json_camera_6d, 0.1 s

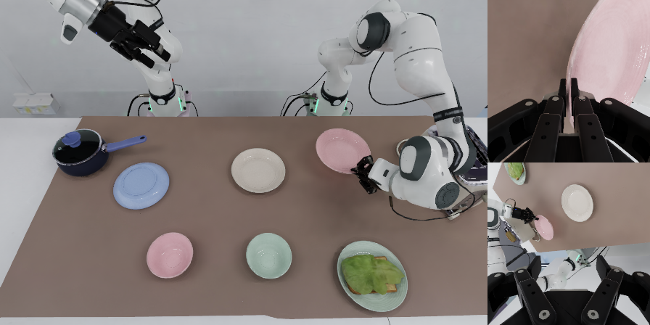R -211 -254 708, 64 40 66, -70 -4 71, 78. L 393 30 992, -25 -14 96, -21 -96 -20, 7. Camera 886, 1 -59 -81
{"right": {"position": [-0.211, -0.254, 0.708], "rotation": [-0.310, 0.916, -0.254, -0.703, -0.040, 0.711], "gripper": 0.078}, "left": {"position": [0.393, 0.030, 0.992], "rotation": [-0.944, 0.251, -0.214, -0.211, -0.958, -0.196], "gripper": 0.007}}

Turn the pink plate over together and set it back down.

{"right": {"position": [-0.211, -0.254, 0.708], "rotation": [-0.311, 0.916, -0.254, -0.703, -0.041, 0.710], "gripper": 0.078}, "left": {"position": [0.375, -0.002, 0.973], "rotation": [-0.876, 0.392, -0.281, -0.337, -0.914, -0.226], "gripper": 0.000}}
